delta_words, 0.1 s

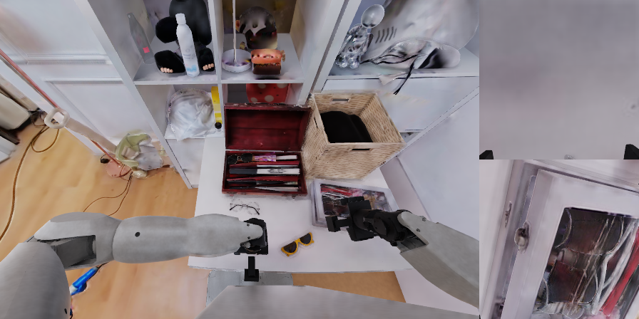R 362 627 166, 2 94 34, -14 -33 93, 80. L 36 713 84, -1 100 -1, -100 -1 3, 64. Base. Head 0 58. Camera 804, 0 85 53, 100 0 0

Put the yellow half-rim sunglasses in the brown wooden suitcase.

R right 0 tipaway 0 close 1 L right 21 near 2 cw 8 open 1 B500500500
